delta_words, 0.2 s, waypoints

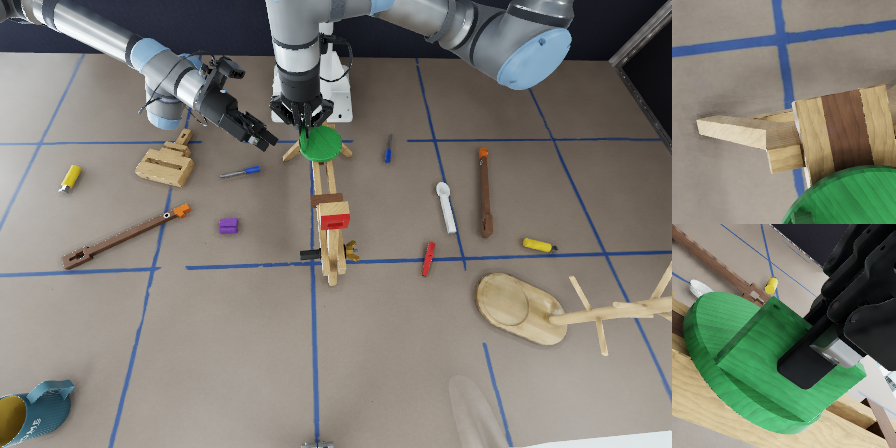R -125 532 444, 82 37 -43, -9 -65 -75, 83. L -48 500 460, 1 100 0, 100 -1 -8, 11. Camera 703, 4 91 41, 100 -5 0

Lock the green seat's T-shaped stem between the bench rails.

R right 0 open 1 L right 3 down 2 away 9 cw 13 close 11
